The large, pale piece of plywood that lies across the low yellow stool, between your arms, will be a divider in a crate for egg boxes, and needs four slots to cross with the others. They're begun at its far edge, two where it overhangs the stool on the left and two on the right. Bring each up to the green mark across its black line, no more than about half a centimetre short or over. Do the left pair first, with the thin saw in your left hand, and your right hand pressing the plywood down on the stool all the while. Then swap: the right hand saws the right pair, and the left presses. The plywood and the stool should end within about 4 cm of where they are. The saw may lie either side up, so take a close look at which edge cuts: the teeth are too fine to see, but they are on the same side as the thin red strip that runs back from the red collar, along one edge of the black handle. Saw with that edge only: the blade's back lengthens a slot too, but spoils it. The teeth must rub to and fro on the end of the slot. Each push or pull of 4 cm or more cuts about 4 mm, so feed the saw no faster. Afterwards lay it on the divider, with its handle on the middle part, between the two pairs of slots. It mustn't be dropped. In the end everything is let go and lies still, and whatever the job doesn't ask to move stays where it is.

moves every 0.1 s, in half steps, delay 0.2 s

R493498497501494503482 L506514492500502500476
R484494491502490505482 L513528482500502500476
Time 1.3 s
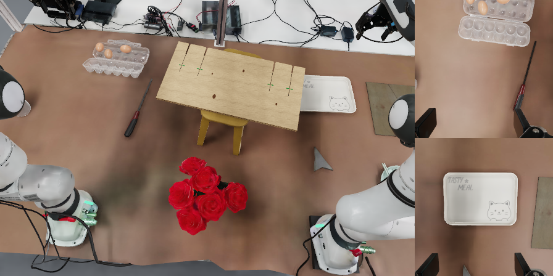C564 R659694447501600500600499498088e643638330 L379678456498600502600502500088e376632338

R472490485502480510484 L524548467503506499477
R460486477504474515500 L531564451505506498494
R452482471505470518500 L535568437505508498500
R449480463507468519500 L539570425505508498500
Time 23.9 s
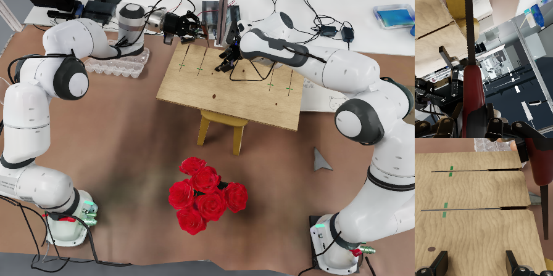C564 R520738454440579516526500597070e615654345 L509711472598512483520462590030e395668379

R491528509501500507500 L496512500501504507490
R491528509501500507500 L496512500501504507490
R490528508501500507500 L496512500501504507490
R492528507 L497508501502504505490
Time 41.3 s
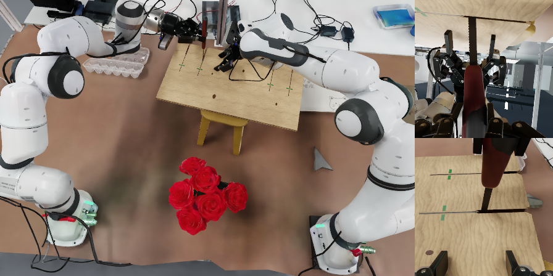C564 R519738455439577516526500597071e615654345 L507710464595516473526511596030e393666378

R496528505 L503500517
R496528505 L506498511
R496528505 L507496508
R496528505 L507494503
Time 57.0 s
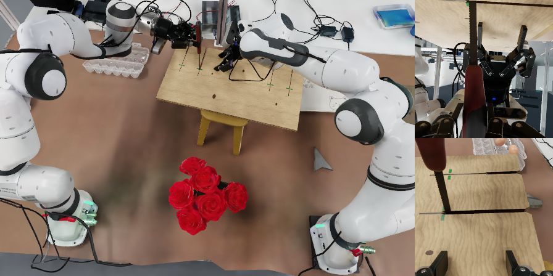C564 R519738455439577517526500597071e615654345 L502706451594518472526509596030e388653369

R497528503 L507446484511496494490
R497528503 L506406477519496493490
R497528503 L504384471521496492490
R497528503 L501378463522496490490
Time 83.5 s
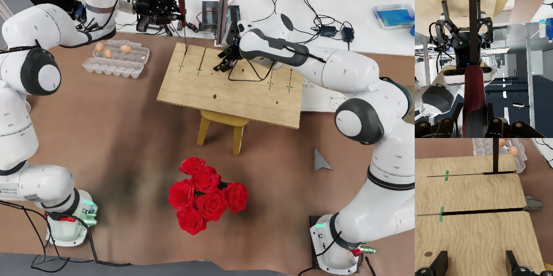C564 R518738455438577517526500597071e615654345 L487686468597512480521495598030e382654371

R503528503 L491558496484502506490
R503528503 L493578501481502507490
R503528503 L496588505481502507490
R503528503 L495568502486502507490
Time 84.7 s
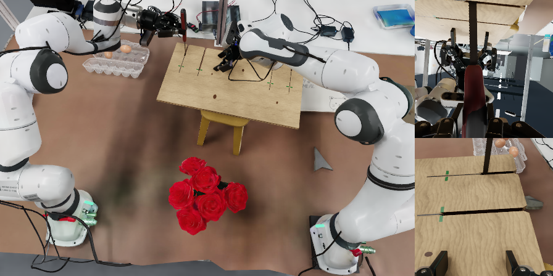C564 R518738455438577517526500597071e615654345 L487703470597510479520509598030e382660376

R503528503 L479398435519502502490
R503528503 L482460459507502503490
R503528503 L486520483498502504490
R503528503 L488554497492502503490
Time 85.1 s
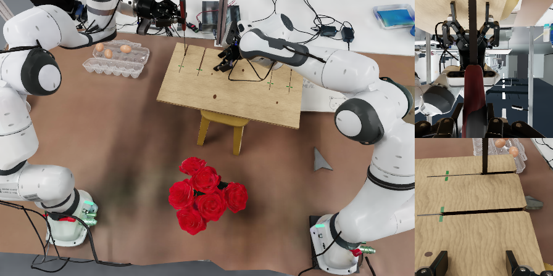C564 R518738455438577517526500597071e615654345 L487686466597513479521499598030e382654371

R503528503 L491586505487502505490
R503528503 L492598507484502506490
R503528503 L494576504489502506490
R503528503 L495578502488502508490
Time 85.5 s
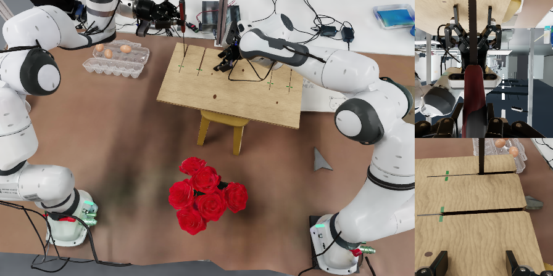C564 R518738455438577517526500597071e615654345 L487695467597512479521504598030e382655372

R503528503 L497580501488502508490
R503528503 L496562498490502507490
R503528503 L494514484499502506490
R503528503 L491462467509502504490
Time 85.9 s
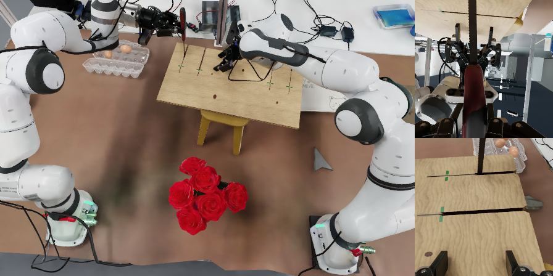C564 R518738455438577517526500597071e615654345 L487705468597511478521511597030e382659375

R503528503 L490422460516502503490
R503528503 L487398452519502502490
R503528503 L484394444519502502490
R503528503 L480398438517502501490
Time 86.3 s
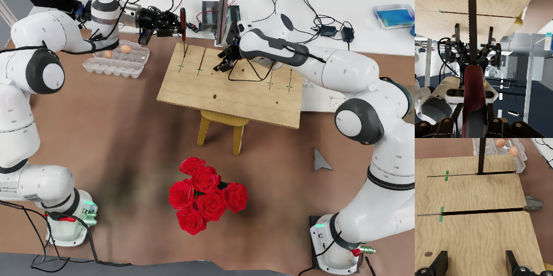C564 R518738455438577517526500597071e615654345 L487698467597511478521506598030e382657373

R503528503 L481460460508502502490
R503528503 L485518484497500503490
R503528503 L488552497492500503490
R503528503 L491582505485500504490
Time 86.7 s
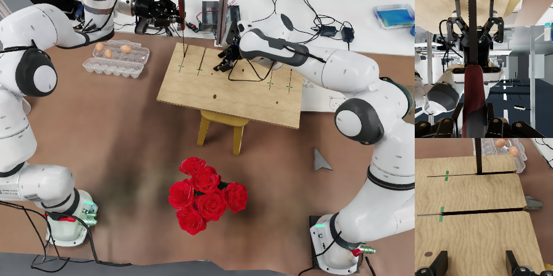C564 R518738455438577517526500597071e615654345 L487686464597513479521499598030e382652369

R503528503 L492596507483502503490
R503528503 L494576504487502505490
R503528503 L497578503487502505490
R503528503 L497580501486502507490
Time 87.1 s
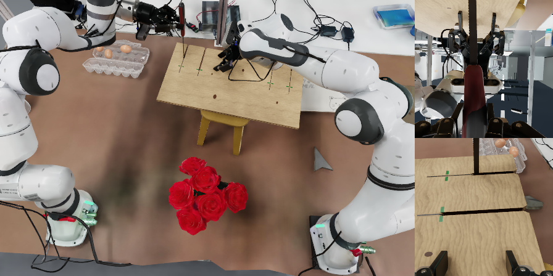C564 R518738455438577517526500597071e615654345 L486698465597512478521506598030e381655372

R503528503 L498560499490502507490
R503528503 L494510484499502506490
R503528503 L491460467509502504490
R503528503 L490420460516502503490
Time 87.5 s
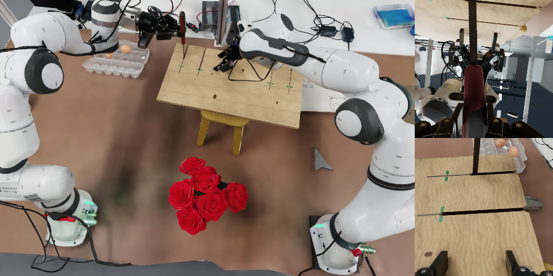C564 R518738455438577517526500597071e615654345 L486707466597511478521512597030e381657374

R503528503 L487398452519502502490
R503528503 L484394444519502502490
R503528503 L478398437518500499490
R503528503 L482460459508500502490
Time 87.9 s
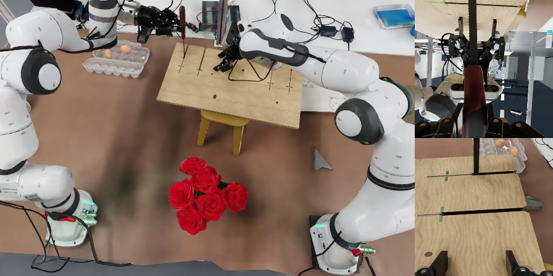C564 R518738455438577517526500597071e615654345 L487692464597512478522502598030e381653370

R503528503 L486518483497500503490
R503528503 L488552497492500503490
R503528503 L491582505485500504490
R503528503 L494598508483502503490
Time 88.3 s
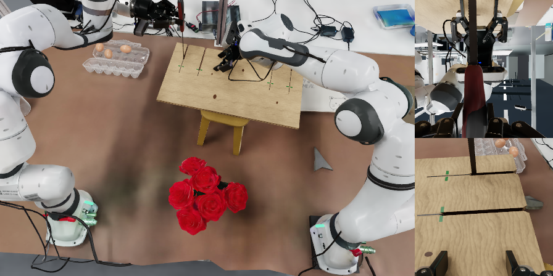C564 R518738455438577517526500597071e615654345 L486688462597513479521500598030e381650367

R503528503 L494576504487502505490
R503528503 L497578503487502505490
R503528503 L497580503488502508490
R503528503 L496560500490502507490
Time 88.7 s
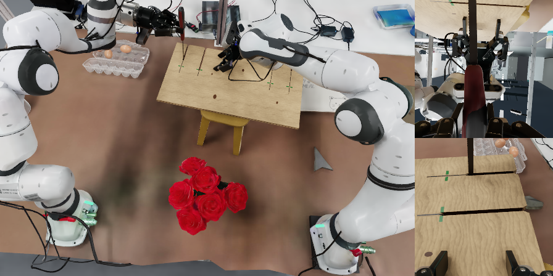C564 R518738455438577517526500597071e615654345 L486701463597511478521508597030e381654371

R503528503 L494512484499502506490
R503528503 L491462467509502504490
R503528503 L490422460516502503490
R503528503 L487398452519502502490
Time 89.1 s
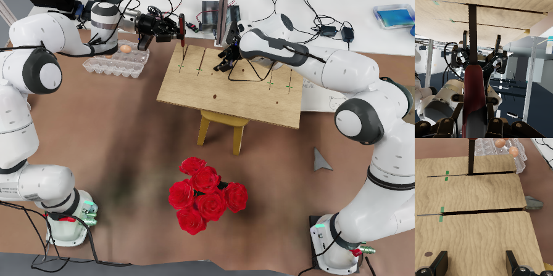C564 R518738455438577517526500597071e615654345 L486706464597511478521511597030e381656373

R503528503 L484392444519502502490
R503528503 L478396437520502500490
R503528503 L482458459508500502490
R503528503 L485518484497500503490
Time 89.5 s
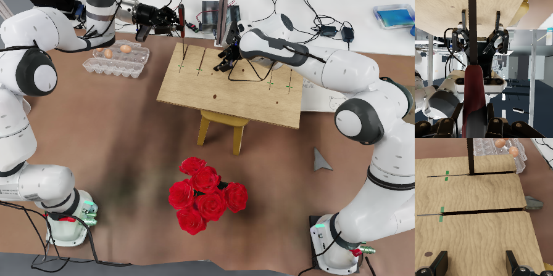C564 R518738455438577517526500597071e615654345 L487690461597513478522501598030e381651368

R503528503 L488552497490500502490
R503528503 L491584505485500504490
R503528503 L494598508483500503490
R503528503 L494576504487500505490
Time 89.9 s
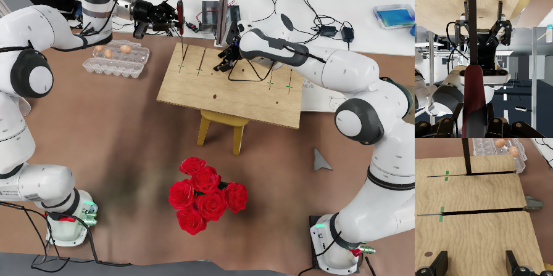C564 R518738455438577517526500597071e615654345 L486691460597513478522502598030e381650367

R503528503 L495578502487502505490
R503528503 L497580501486502507490
R503528503 L496560500490502507490
R503528503 L494512484499502506490
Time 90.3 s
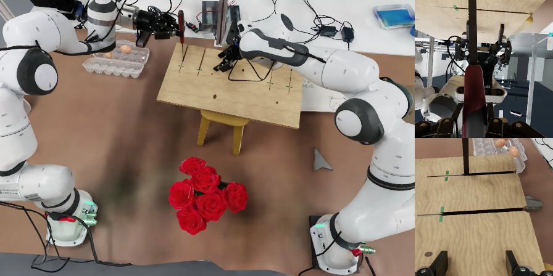C564 R518738455438577517526500597071e615654345 L486703462597511478521510597030e381654371

R503528503 L491462467509502504490
R503528503 L490422460516502503490
R503528503 L487398452519502502490
R503528503 L484392444520502500490
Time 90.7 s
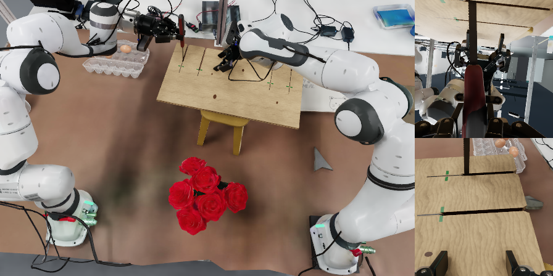C564 R518738455438577517526500597071e615654345 L486703462597511478521509597030e381654371

R503528503 L478396437520500500490
R503528503 L482458459508500502490
R503528503 L486520483497500503490
R503528503 L488552497492500503490
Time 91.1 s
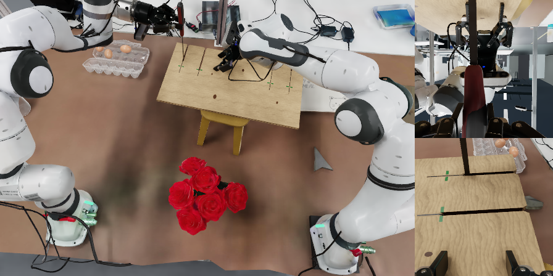C564 R518738455438577517526500597071e615654345 L486687458597513479522499598030e381648365

R503528503 L491584505485500504490
R503528503 L492592507485500504490
R503528503 L493576506487500505490
R503528503 L495568502489502506490
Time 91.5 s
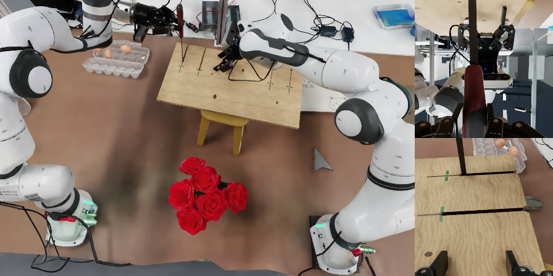C564 R518738455438577517526500597071e615654345 L485694459597512478521504598030e380649366

R503528503 L496558500490502507490
R503528503 L496552498493502506490
R503528503 L496540498495502506490
R503528503 L496534494497502507490
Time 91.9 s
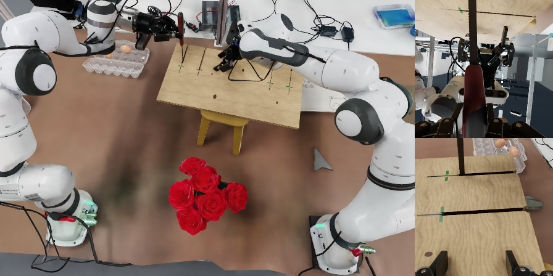C564 R518738455438577517526500597071e615654345 L485703460597511478521510597030e380653370

R503528503 L495528491497502507490
R503528503 L497522497498502508490
R503528503 L498518504499502506490
R503528503 L498514508499502506490
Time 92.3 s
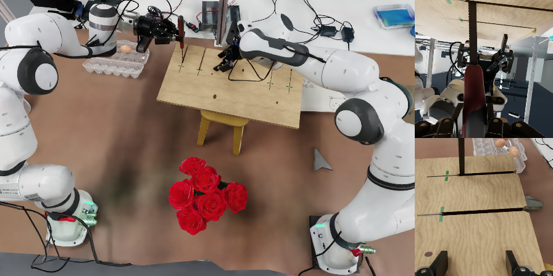C564 R518738455438577517526500597071e615654345 L485706460597510478521512597030e380654371

R503528503 L500512513499504506490
R503528503 L501512516499504506490
R503528503 L501512512498504508490
R503528503 L500514504498504508490
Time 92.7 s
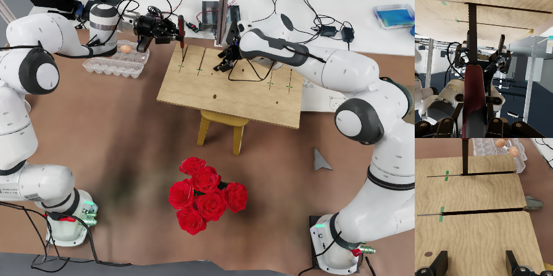C564 R518738455438577517526500597071e615654345 L486706462597510479520511597030e380655372

R503528503 L498514499498504508490
R503528503 L496514494500504509490
R503528503 L497514492500504509490
R503528503 L497514492500504509490
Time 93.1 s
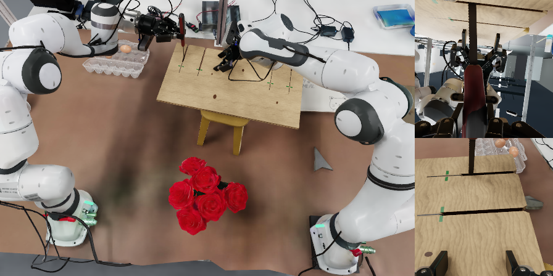C564 R518738455438577517526500597071e615654345 L486707464597509479520511597030e381657373

R503528503 L496510494498504508490
R503528503 L495506496499502506490
R503528503 L497502497
R503528503 L495502498
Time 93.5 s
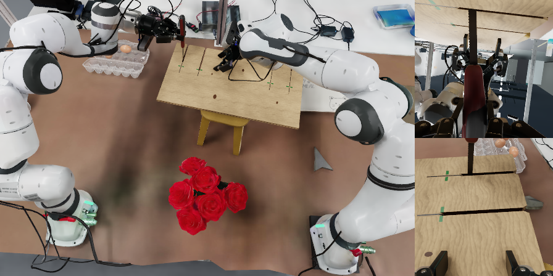C564 R518738455438577517526500597071e615654345 L486708463597513477521512597030e381657374

R503528503 L495502498
R503528503 L495500498
R503528503 L495500498
R503528503 L495500498
R503528503 L495500498
R503528503 L497498497
R503528503 L497498497
R503528503 L497498497
R503528503 L495498487
R503528503 L493498477
R503528503 L493498473
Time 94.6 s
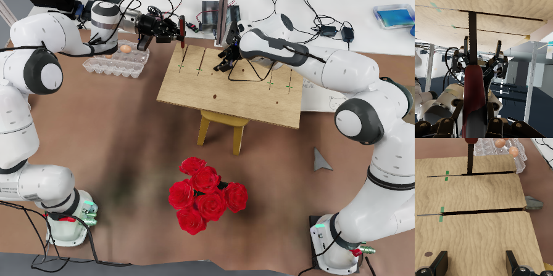C564 R518738455438577517526500597071e615654345 L486708463596514477521512597030e381656373

R503528503 L493498468
R503528503 L492468465505502498490
R503528503 L491438461511502494490
R503528503 L491412461516500494490
R503528503 L492398459519500493490
